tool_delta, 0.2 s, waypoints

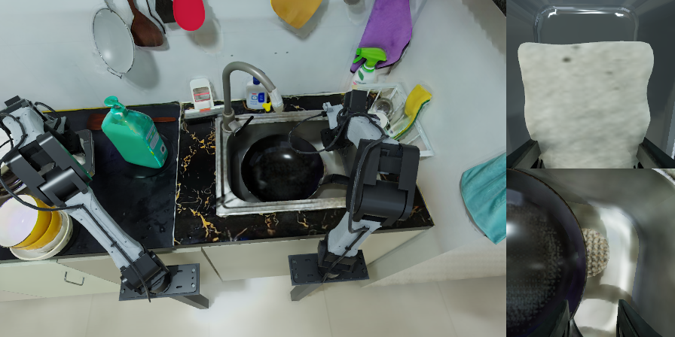R 245 774 532, -5 90 43, 97 -7 24, 32. L -582 791 491, -4 99 15, 95 -1 32, 56. Camera 1021, -1 87 49, 100 1 0

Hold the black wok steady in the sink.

R500500500500500500501 L500499510501497502461
